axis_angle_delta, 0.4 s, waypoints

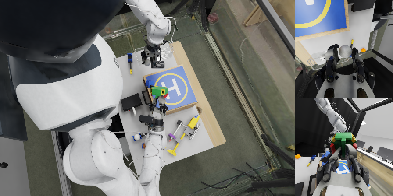R 269 -65 304, 31 81 50, 78 -52 34, 10. L 293 177 196, -28 -18 -94, -95 16 26, 40. Camera 145 -257 1072, 8 25 -96, 95 -32 0

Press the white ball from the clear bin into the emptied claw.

right position: 0.0 0.0 0.0; gripper: 0.0
left position: -1.7 -8.8 4.4; rotation: -0.88 0.37 0.29 15.5; gripper: 0.0
